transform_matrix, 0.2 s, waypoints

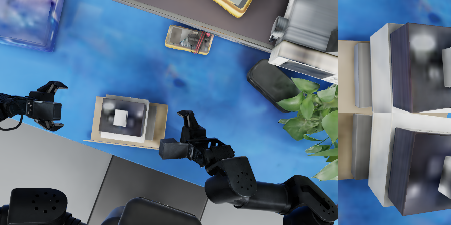R 297 19 235, 17 55 -82, 93 19 32, 106. L 251 367 236, 22 -47 -86, -97 -20 -14, 107. Camera 278 38 1279, 6 2 -100, 33 -94 0
right matrix: -0.328 0.929 0.174 0.297 0.817 0.186 0.546 0.019 0.474 0.321 -0.820 0.235; gripper: 0.106
left matrix: 0.106 -0.970 0.218 0.251 -0.861 -0.199 -0.469 0.367 0.498 -0.137 -0.856 0.236; gripper: 0.107

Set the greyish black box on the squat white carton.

done
